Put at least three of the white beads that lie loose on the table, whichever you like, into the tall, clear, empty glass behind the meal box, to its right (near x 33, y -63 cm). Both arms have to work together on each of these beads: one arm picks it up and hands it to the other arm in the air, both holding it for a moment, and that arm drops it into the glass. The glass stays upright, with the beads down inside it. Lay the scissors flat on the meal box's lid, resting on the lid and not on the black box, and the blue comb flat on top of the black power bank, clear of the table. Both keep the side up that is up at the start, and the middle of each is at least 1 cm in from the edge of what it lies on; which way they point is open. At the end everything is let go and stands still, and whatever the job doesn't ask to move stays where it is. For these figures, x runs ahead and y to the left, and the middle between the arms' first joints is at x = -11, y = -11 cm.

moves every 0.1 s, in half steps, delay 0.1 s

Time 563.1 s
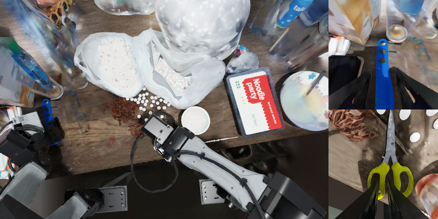C579 R506689259493599507568500573023 L399688278479571567596500529053

hold
hold
L500502500
L500504502
L500506500
L500506500
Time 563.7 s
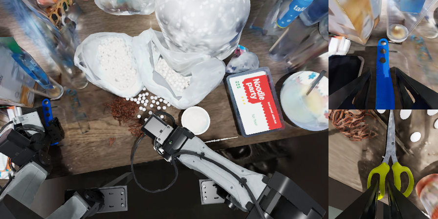C579 R506689259493600507568500573023 L398688278478571567595501530053

R500500500500500500495 L500506500498502498495
R500500500500500500495 L500504500500502498495
R500500500500500500490 L500502502500502500490
R500500500500500500491 L500502502500502500490
R500500500500500500493 L500502502500502500490
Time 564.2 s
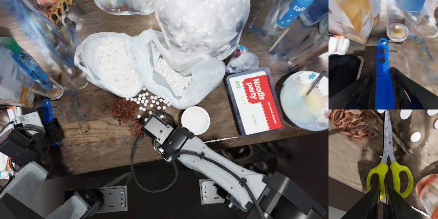C579 R506689259493600507568500573014 L399688278479571567595501530043

R500500500500502500493 L500502502500502500490
R500500500500502500495 L500502502500502500490
R500500500500500500495 L498502502500502500490
R500500500500502500505 L500502502500500500490
L500502502500500500495
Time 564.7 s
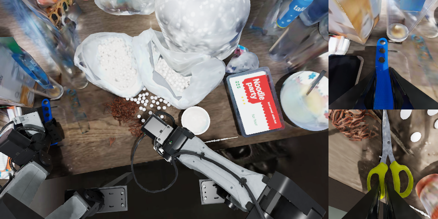C579 R506689259493600507568500573014 L398688278479571567596501530032

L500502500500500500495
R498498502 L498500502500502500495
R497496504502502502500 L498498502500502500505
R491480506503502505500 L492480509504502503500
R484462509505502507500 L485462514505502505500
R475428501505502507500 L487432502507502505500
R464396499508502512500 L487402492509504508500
